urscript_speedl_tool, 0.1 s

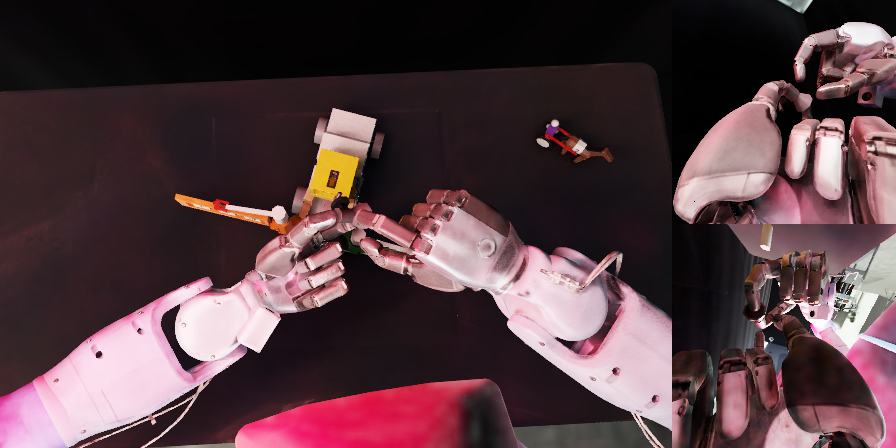R 34 641 126, -83 45 33, 23 81 -54, 27, tips -52 -70 199, -47 -105 199, -28 -75 101, -8 -76 93, 11 -84 84. L 13 655 140, 57 -77 28, 78 62 13, 38, tips -50 72 197, -49 120 196, -28 79 97, -7 80 91, 12 87 82. Camera 946, 0 98 20, 100 0 0

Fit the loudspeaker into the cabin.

speedl(in_tool([-0.011, -0.018, 0.032, -0.37, 0.40, -0.50]), a=5) # right
rq_move(176) # right
set_thumb([0.000, 0.000, 0.000]) # right
set_index([0.000, 0.000, 0.000]) # right
set_middle([0.000, 0.000, 0.000]) # right
set_ring([0.000, 0.000, 0.000]) # right
set_little([0.000, 0.000, 0.000]) # right
speedl(in_tool([-0.045, -0.001, -0.029, -0.48, 0.52, 0.01]), a=5) # left
rq_move(255) # left
set_thumb([0.000, 0.000, 0.000]) # left
set_index([0.000, 0.000, 0.000]) # left
set_middle([0.000, 0.000, 0.000]) # left
set_ring([0.000, 0.000, 0.000]) # left
set_little([0.000, 0.000, 0.000]) # left
